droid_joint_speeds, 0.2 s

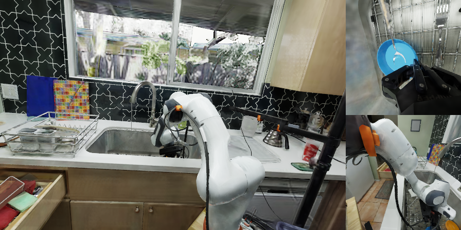R joints -19 48 -16 -97 -7 136 28, 500 -392 -184, -27 -18 -95, 76 56 -33, 5. Camera -113 492 505, 58 -77 -28, -77 -63 10

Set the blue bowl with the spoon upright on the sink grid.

[-0.05, -0.01, 0.05, 0.00, -0.05, 0.00, 0.04, 1.00]
